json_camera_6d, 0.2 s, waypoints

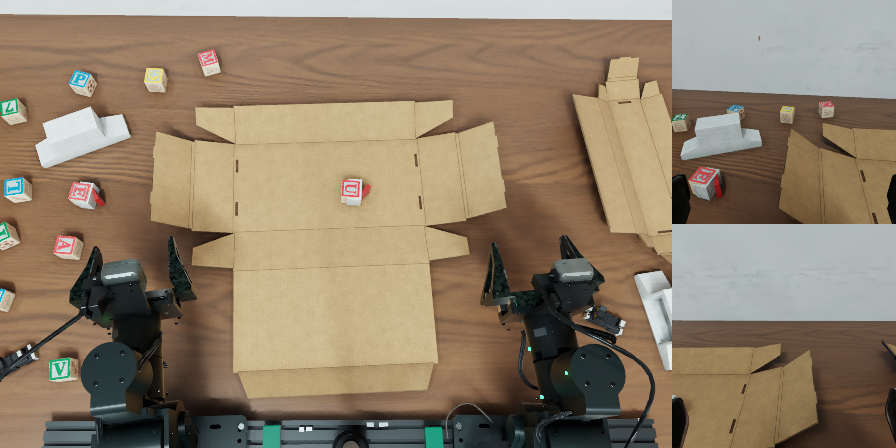R 253 32 732, -11 -93 36, 99 -10 4, 94. L -262 35 729, -16 -91 39, 99 -14 10, 94. Camera 903, 2 -32 -95
{"right": {"position": [0.253, 0.032, 0.732], "rotation": [0.007, -0.363, -0.932, 0.994, -0.097, 0.045], "gripper": 0.094}, "left": {"position": [-0.262, 0.035, 0.729], "rotation": [0.034, -0.399, -0.916, 0.986, -0.138, 0.096], "gripper": 0.094}}

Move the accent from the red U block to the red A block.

{"right": {"position": [0.248, 0.023, 0.721], "rotation": [-0.049, -0.399, -0.916, 0.991, -0.135, 0.006], "gripper": 0.094}, "left": {"position": [-0.262, 0.035, 0.729], "rotation": [0.034, -0.399, -0.916, 0.986, -0.138, 0.096], "gripper": 0.094}}
